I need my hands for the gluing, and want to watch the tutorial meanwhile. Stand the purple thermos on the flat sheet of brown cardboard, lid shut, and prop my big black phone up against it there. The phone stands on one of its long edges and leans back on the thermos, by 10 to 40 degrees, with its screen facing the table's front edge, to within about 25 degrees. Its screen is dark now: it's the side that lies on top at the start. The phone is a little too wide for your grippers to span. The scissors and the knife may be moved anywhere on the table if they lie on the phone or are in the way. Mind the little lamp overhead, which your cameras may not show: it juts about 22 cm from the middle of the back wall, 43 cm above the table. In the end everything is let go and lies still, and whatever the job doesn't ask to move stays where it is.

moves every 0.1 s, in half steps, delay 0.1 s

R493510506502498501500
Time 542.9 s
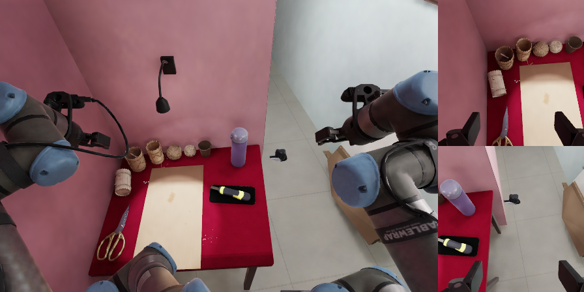C548 R580627364498587548600503499087 L401629367499587549600501499088

R488520512505496503500
R473540525510490502500
R465554532514488502500
R447578546520482505500
R440592553525480507500
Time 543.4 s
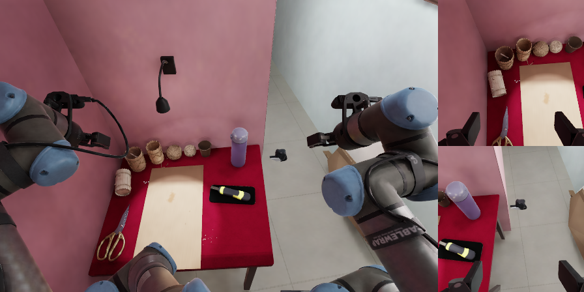C548 R574637370493583555600504506087 L401629367499587549600501499088

R431606563527476508500
R428610563528476506500
R427614565528474506500
R426614564528474506500
R426614567528474506500
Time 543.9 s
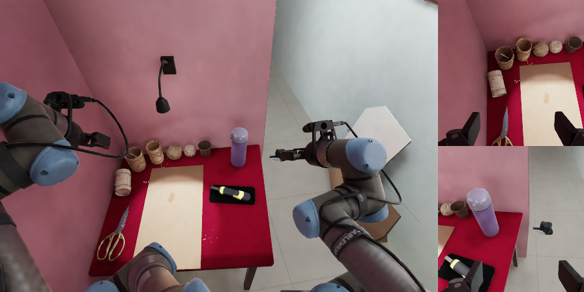C548 R558661385476568569596507527087 L401629367499587549600501499088

R426614567528476506500
R426612569527476508500
R427610572527476508500
R428604574525476507500
R431602576524478505500
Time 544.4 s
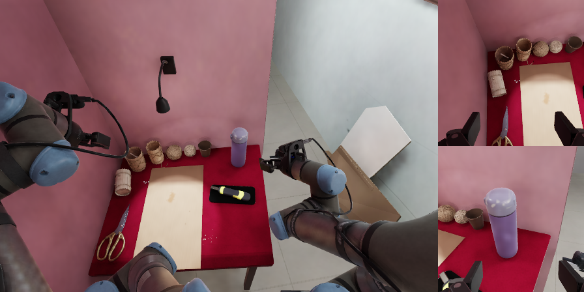C548 R541686401458549576589504546087 L401629367499587549600501499088

R441582569520482505500
R450572560518486504500
R467548542512490503500
R475536530510492502500
R487514514
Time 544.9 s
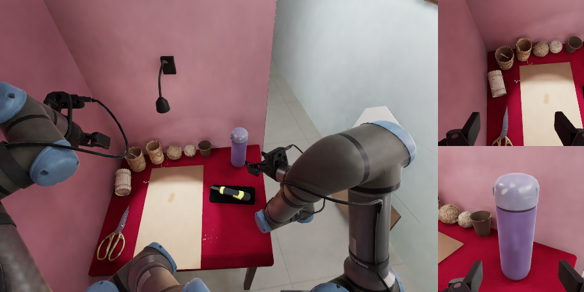C548 R530701413449538577583500556087 L401629367499587549600501499088

R495506506
hold
hold
R491504514
R480508528
R468512545
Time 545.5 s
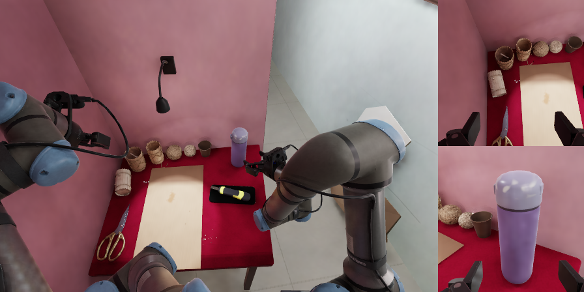C548 R528702416448537577583500556087 L401629367499587549600501499088

R465512550
R465512552
R465510550
R466508548
R466508548
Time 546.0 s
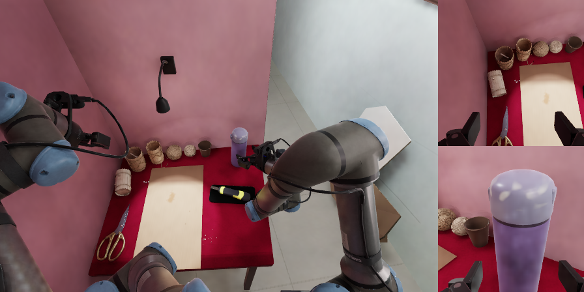C548 R521704427448537577583500556087 L401629367499587549600501499088

R471506542
R476506533
R487504518500500500460
R494504508500500500460
R499502502498500499460
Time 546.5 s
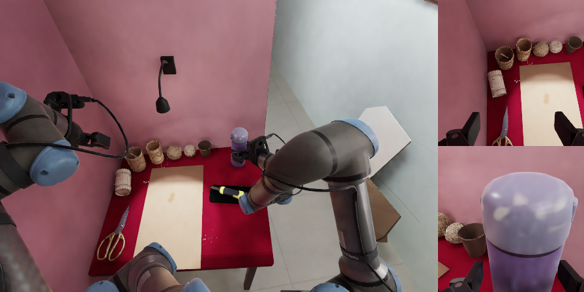C548 R516705434448537577583500556072 L401629367499587549600501499088

R500502500498500499460
R500502500500500500460
R500500500500500500460
hold
hold
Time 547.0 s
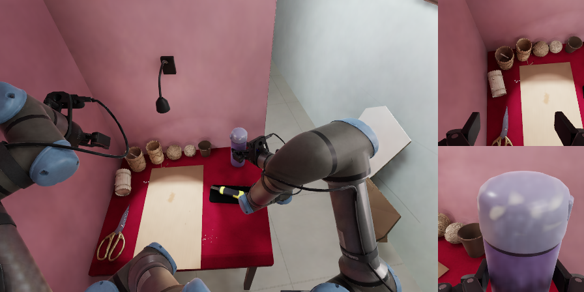C548 R516705434448538577583500556072 L401629367499587549600501499088

hold
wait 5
R493482492
R485462484
R452446466502496501490
R423446457502490501490
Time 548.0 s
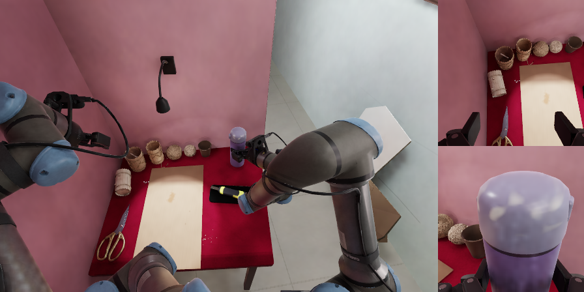C548 R514700431448538576582500557072 L401629367499587549600501499088

R381466444502482501490
R364482441502478501490
R351496436502476501490
R351496436502476501490
R351498436500474500490
